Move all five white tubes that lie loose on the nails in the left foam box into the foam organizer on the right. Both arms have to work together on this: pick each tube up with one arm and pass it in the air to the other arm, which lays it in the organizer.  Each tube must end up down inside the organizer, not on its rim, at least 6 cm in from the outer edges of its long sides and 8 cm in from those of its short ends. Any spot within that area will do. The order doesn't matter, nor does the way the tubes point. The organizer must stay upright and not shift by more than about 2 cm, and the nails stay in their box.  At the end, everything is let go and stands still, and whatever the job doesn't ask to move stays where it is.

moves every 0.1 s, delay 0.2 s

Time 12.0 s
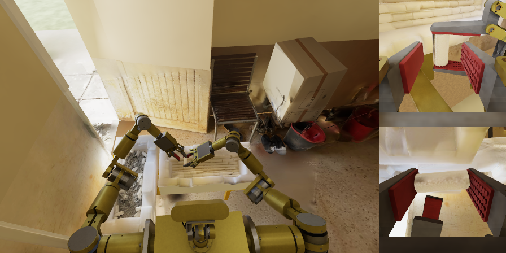C550 R483762398425566496505500400050e594747356 L481754400555581481583444504042e396716360

R590589538500501489490e548507493
R601589532499502489490e550506490
R593575522499502491490e542503491
R564546512499501494490e527500494
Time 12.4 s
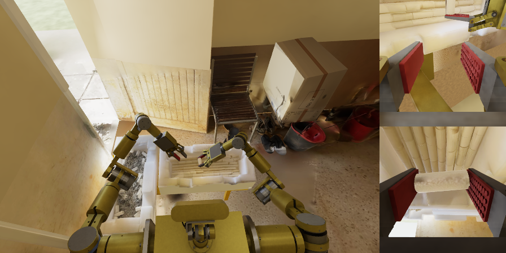C550 R511792412434575497506501400050e607749354 L481754400555581481583444504042e396716360

R527518504e510499498
R504503501
hold
hold
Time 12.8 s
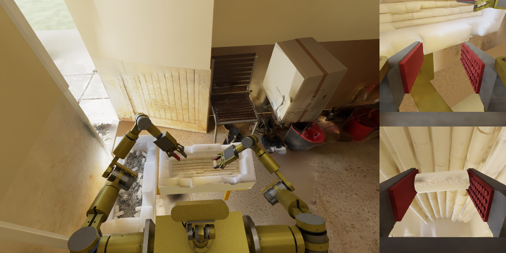C550 R533809418440580497504500400050e618750352 L481754400555581481583444504042e396716360

hold
L498501501e500501500
L494504504502502501500e499502500
L489509507505504501500e498504499
L484512510507505502500e496508498
L478516513509507502500e495509498
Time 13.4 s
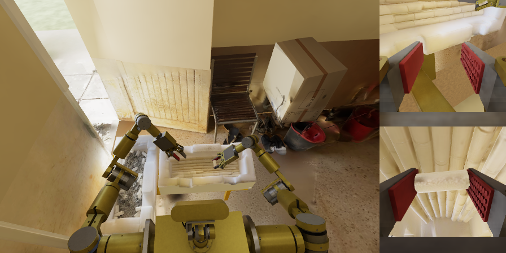C550 R533809418439580497504500400050e618750352 L479755400554582481583445501042e395716360

L474519515510509503500e494511497
L468521517511510504500e494511497
L464522517512511505500e494513496
L460524517512512506500e493514495
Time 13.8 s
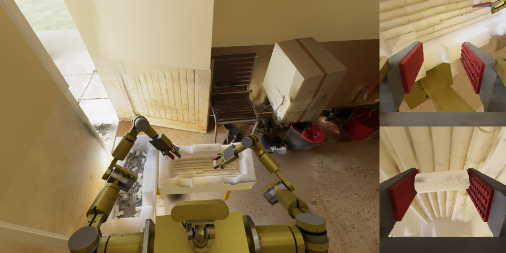C550 R533809418439580497504500400050e618750352 L469762406549586487585450483042e394720359

L456525516511513507500e493514495
L453525515510513508500e493515495
L451524514510513509500e493515494
L449523511509514509500e492516493
